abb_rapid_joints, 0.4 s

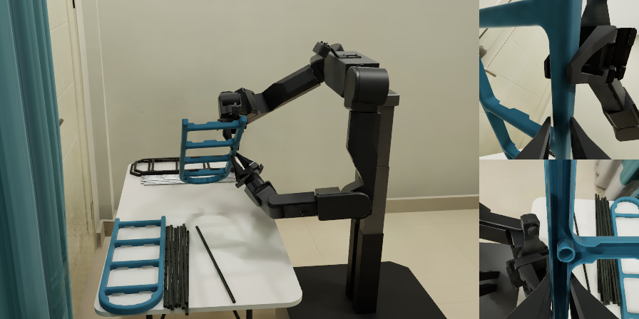R joints -59 12 60 -89 -68 29 70, 404 110 348, -5 66 -75, 100 7 0, 16. L joints 4 -9 -10 81 38 -54 23, 400 76 300, 53 -55 64, -85 -39 37, 20. Camera 560 1785 917, -10 -93 -34, -99 10 0
T_ROB_R: MoveAbsJ [-58.5,12.2,60.1,-88.8,-67.9,29.1,69.7], vmax, fine, tool0;
T_ROB_R: g_MoveTo 16.4;
T_ROB_L: MoveAbsJ [4.3,-8.7,-10.4,81.0,37.9,-54.4,23.5], vmax, fine, tool0;
T_ROB_L: g_MoveTo 20.0;

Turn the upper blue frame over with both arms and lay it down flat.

T_ROB_R: MoveAbsJ [-64.5,7.3,72.0,-83.5,-67.1,24.2,75.8], vmax, fine, tool0;
T_ROB_R: g_MoveTo 0.0;
T_ROB_L: MoveAbsJ [6.3,-2.7,-9.5,67.1,31.4,-62.5,44.0], vmax, fine, tool0;
T_ROB_L: g_MoveTo 0.0;
